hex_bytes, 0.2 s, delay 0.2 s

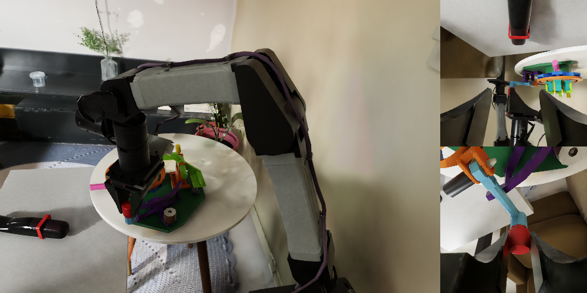R -134 466 457, 4 100 7, 94 -1 -34, 25. L -436 445 498, 47 88 -5, 11 0 99, 60. Camera 560, 6 55 83, 99 -11 0

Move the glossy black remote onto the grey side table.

7F77F38027FD7FD7F5FFF8008008008008008004E8
